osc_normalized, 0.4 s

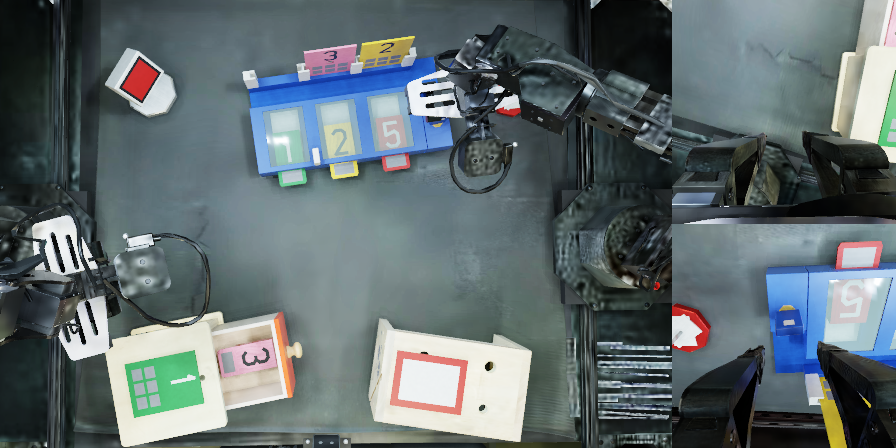R 203 -179 111, 0 0 -100, -14 99 0, 41. L -36 274 198, 8 -5 -100, -96 -26 -6, 29. Camera -1 1 853, 5 -2 -100, 0 -100 2

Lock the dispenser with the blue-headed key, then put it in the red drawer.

[0.000, 0.000, 0.000, 0.000, 0.000, 0.000, -0.28, -0.027, 0.048, 0.019, 0.036, 0.046, -0.055, 0.06]
